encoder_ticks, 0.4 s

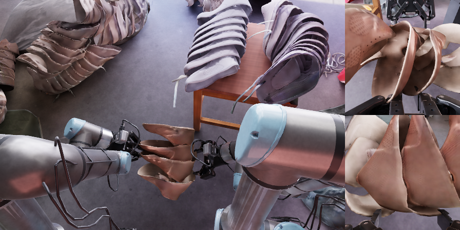R joints 73 -71 156 -166 -49 79, 324 -46 162, 9 66 -75, 99 -14 0, 88. L joints 81 -69 140 -162 -133 -91, 373 161 196, -9 -67 -73, -99 14 0, 23. Camera 5 -4 1206, 47 3 -88, -6 -100 -7
2884,1236,3819,155,1488,2943,88,2971,1265,3640,201,537,1007,23

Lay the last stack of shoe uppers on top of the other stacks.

2893,1181,3825,197,1495,2952,87,2971,1228,3646,236,534,1011,22
